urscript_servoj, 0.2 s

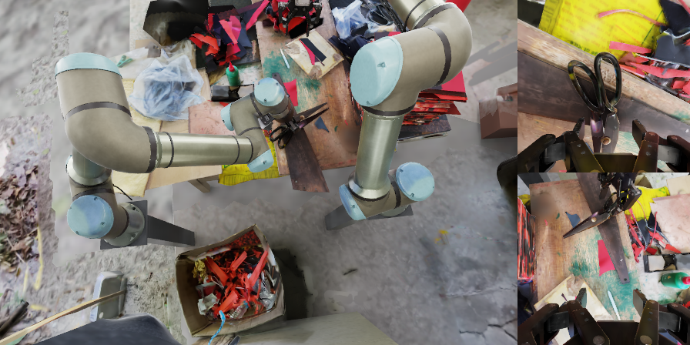R joints 101 -63 71 -83 -86 19, 569 -210 218, -26 3 -96, 14 99 0, 67. L joints 13 -59 100 -151 -86 -11, 311 -164 61, 15 -30 -94, 89 45 0, 68. Camera -164 -9 1043, 28 -2 -96, -11 -99 -1
servoj([1.7549, -1.1054, 1.2364, -1.4552, -1.4954, 0.3311]) # right
rq_move(59) # right
servoj([0.2352, -1.0292, 1.7528, -2.6425, -1.5021, -0.2004]) # left
rq_move(57) # left

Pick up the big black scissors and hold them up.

servoj([1.7555, -1.1061, 1.2357, -1.4542, -1.4952, 0.3317]) # right
rq_move(61) # right
servoj([0.2361, -1.0097, 1.7458, -2.6557, -1.5024, -0.2001]) # left
rq_move(56) # left
